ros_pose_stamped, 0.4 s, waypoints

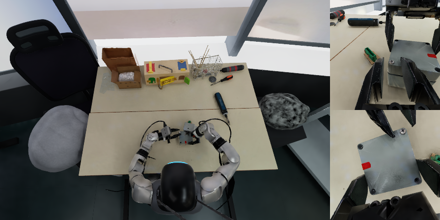R 291 -92 57, -4 50 -86, 100 5 -2, 75. L 317 -34 68, 25 -96 -15, -97 -26 1, 24. Camera 26 42 1040, 41 0 -91, 0 -100 -1
right_pose: {position: {x: 0.2906, y: -0.0919, z: 0.0573}, orientation: {x: -0.668, y: -0.697, z: -0.174, w: 0.193}}
right_gripper: {position: 0.0748}
left_pose: {position: {x: 0.3167, y: -0.0341, z: 0.0676}, orientation: {x: 0.603, y: -0.460, z: 0.515, w: 0.400}}
left_gripper: {position: 0.0242}

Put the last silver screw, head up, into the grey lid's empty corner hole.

right_pose: {position: {x: 0.2904, y: -0.0922, z: 0.0573}, orientation: {x: -0.664, y: -0.700, z: -0.178, w: 0.194}}
right_gripper: {position: 0.0684}
left_pose: {position: {x: 0.3117, y: -0.0141, z: 0.0776}, orientation: {x: 0.619, y: -0.488, z: 0.483, w: 0.381}}
left_gripper: {position: 0.0247}
